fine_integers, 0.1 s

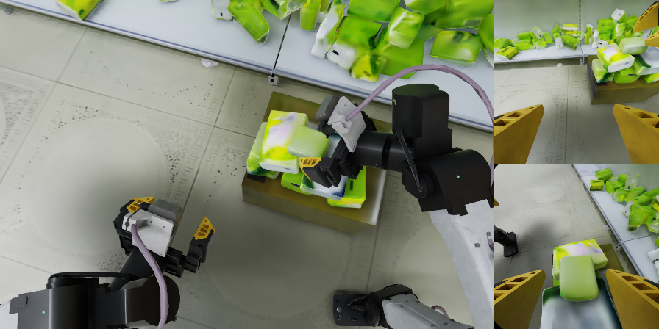R 300 -128 328, 37 72 -58, 89 -46 0, 85. L 168 114 317, 85 -29 -45, -34 -94 -2, 93. Camera 64 -10 891, 32 1 -95, 1 -100 0
29997,-12814,32837,-20869,-12665,-10681,8462,16776,11352,31716,25006,-4436,15501,9309

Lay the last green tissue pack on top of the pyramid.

30520,-13060,36090,-20764,-12666,-10859,9352,16772,11335,31722,24998,-4433,15493,9400
